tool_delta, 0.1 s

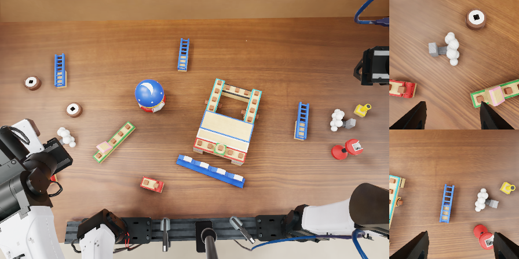R 380 459 274, 7 93 36, 100 -6 -5, 55. L -350 590 128, -31 82 48, 84 0 54, 43. Camera 780, 0 95 30, 100 0 0

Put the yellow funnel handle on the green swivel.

R488526532499489514499 L500500500500500500501
